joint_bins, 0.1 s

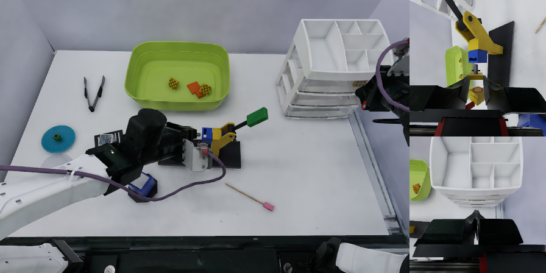R joints -23 79 61 -10 -22 -11, 398 -417 229, 90 2 -43, 2 -100 -1, 0. L joints -40 84 44 8 13 64, 320 32 133, 49 -70 -52, -70 4 -71, 34. Camera -3 6 704, 49 -3 -87, -1 -100 3

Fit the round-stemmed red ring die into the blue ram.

128 128 128 128 128 128 0 128 128 128 128 128 128 0
